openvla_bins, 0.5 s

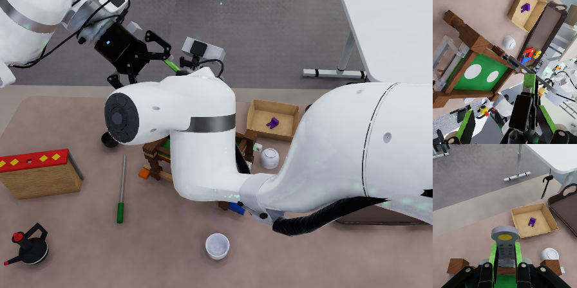R 0 -106 753, 37 -20 91, 90 33 -29, 26. L -112 -125 731, 72 62 33, 69 -69 -23, 87. Camera 743, 0 -63 -78

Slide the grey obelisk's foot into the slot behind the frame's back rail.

125 129 133 133 128 130 1 128 128 128 128 128 128 255
